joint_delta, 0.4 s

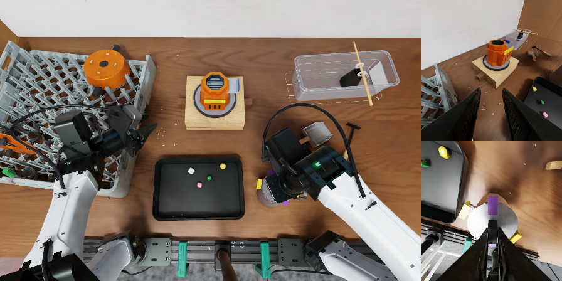R joints 33 72 54 -70 0 9, 168 -147 119, 2 2 -100, 38 -92 -1, 14. L joints 16 73 38 -7 57 36, 329 202 179, 63 -68 -37, -73 -68 1, 34. Camera 64 35 789, 33 1 -94, 1 -100 0

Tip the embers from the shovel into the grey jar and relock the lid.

R500518500500500500486 L500500500500500500501
